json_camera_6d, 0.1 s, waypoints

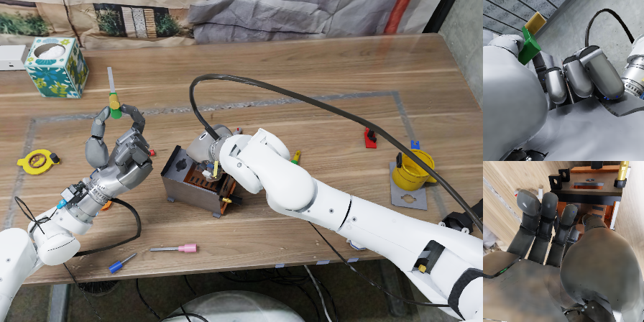R -78 27 898, -33 61 72, -40 -78 48, 11, tips -75 153 230, -75 174 228, -92 134 186, -105 129 162, -107 127 139. L -222 -91 710, 11 -66 -74, 95 -15 28, 16, tips -68 148 217, -68 175 218, -36 153 135, -15 154 131, 1 157 123. Camera 876, 0 -55 -84
{"right": {"position": [-0.078, 0.027, 0.898], "rotation": [-0.854, 0.133, -0.502, -0.403, -0.780, 0.479], "gripper": 0.011, "thumb": [-0.075, 0.153, 0.230], "index": [-0.075, 0.174, 0.228], "middle": [-0.092, 0.134, 0.186], "ring": [-0.105, 0.129, 0.162], "little": [-0.107, 0.127, 0.139]}, "left": {"position": [-0.222, -0.091, 0.710], "rotation": [0.297, 0.733, -0.612, 0.949, -0.154, 0.276], "gripper": 0.016, "thumb": [-0.068, 0.148, 0.217], "index": [-0.068, 0.175, 0.218], "middle": [-0.036, 0.153, 0.135], "ring": [-0.015, 0.154, 0.131], "little": [0.001, 0.157, 0.123]}}

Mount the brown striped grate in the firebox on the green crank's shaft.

{"right": {"position": [-0.078, 0.032, 0.908], "rotation": [-0.849, 0.141, -0.509, -0.413, -0.777, 0.474], "gripper": 0.000, "thumb": [-0.075, 0.153, 0.230], "index": [-0.075, 0.174, 0.228], "middle": [-0.092, 0.134, 0.186], "ring": [-0.105, 0.129, 0.162], "little": [-0.107, 0.127, 0.139]}, "left": {"position": [-0.222, -0.091, 0.710], "rotation": [0.299, 0.734, -0.610, 0.948, -0.153, 0.279], "gripper": 0.000, "thumb": [-0.068, 0.148, 0.217], "index": [-0.068, 0.175, 0.218], "middle": [-0.036, 0.153, 0.135], "ring": [-0.015, 0.154, 0.131], "little": [0.001, 0.157, 0.123]}}
